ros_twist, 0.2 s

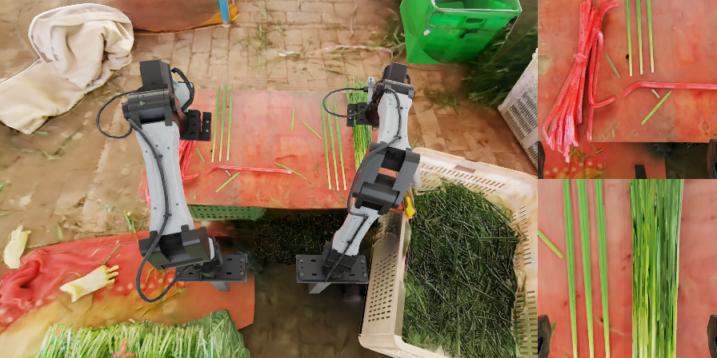R 421 -292 174, 41 -1 -91, -5 -100 -1, 98. L 274 222 314, 49 1 -87, -1 -100 -1, 98. Camera -191 20 921, 47 -1 -88, 1 -100 1

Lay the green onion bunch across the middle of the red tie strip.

right_twist: {linear: {x: 0.088, y: -0.041, z: -0.075}, angular: {x: 0.00, y: -0.02, z: -0.02}}
right_gripper: {position: 0.098}
left_twist: {linear: {x: 0.000, y: 0.000, z: 0.000}, angular: {x: 0.00, y: 0.00, z: 0.00}}
left_gripper: {position: 0.098}
